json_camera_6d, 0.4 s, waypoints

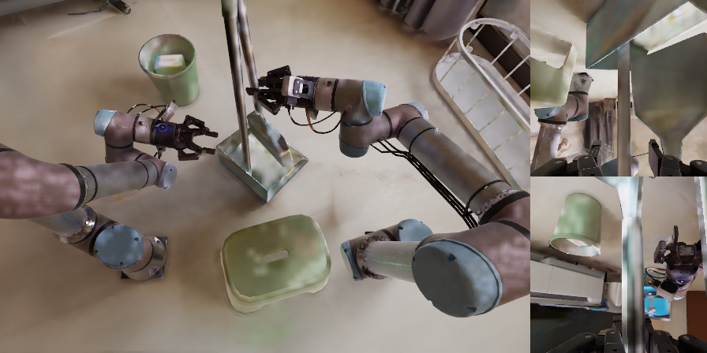R -32 -231 790, -92 -19 35, -31 90 -31, 23. L -154 -101 913, 97 16 19, 8 -93 35, 50. Camera 1083, 1 -40 -92
{"right": {"position": [-0.032, -0.231, 0.790], "rotation": [0.255, 0.390, 0.885, -0.308, 0.900, -0.307], "gripper": 0.023}, "left": {"position": [-0.154, -0.101, 0.913], "rotation": [-0.236, 0.327, 0.915, 0.083, -0.931, 0.354], "gripper": 0.050}}

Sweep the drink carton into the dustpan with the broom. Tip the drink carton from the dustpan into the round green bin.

{"right": {"position": [-0.035, -0.217, 0.807], "rotation": [0.255, 0.389, 0.885, -0.307, 0.901, -0.307], "gripper": 0.000}, "left": {"position": [-0.154, -0.101, 0.912], "rotation": [-0.236, 0.330, 0.914, 0.081, -0.931, 0.357], "gripper": 0.051}}
